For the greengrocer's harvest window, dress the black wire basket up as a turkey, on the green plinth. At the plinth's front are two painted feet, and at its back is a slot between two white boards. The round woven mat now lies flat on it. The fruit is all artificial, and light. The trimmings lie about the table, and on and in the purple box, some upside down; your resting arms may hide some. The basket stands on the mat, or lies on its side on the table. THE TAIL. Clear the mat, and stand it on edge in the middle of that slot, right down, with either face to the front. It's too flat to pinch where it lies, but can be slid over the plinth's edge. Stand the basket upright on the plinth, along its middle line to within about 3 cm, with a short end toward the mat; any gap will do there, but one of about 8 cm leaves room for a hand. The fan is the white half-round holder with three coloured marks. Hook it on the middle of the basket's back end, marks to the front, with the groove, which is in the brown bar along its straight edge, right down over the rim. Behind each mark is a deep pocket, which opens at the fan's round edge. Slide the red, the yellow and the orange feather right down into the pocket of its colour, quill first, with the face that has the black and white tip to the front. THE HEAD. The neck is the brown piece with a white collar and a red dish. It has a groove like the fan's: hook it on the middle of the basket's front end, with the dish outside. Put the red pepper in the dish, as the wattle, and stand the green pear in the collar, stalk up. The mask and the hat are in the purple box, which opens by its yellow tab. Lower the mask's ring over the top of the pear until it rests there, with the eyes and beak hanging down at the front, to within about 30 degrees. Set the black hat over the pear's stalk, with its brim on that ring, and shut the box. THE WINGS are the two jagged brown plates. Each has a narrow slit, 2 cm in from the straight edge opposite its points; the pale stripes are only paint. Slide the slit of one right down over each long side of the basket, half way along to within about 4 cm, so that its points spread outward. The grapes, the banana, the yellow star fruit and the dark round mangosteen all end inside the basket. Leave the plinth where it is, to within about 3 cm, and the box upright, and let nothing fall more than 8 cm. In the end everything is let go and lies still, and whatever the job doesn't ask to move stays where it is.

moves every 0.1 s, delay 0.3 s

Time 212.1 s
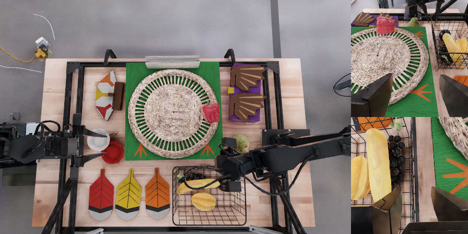C582 R542693230455587482500520598027 L450655250587550502502501400045

hold
hold
hold
hold
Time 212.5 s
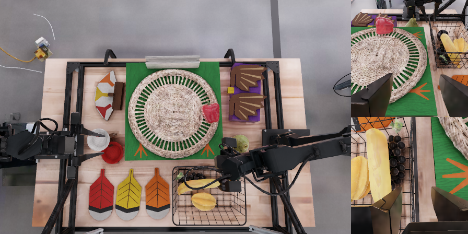C582 R542693230455587482500520598027 L449655250587549501501500400045

R498498509499506499500
R493491531497521496500
R491484560495539494500
R496479579494552493500
R504478582494555493500
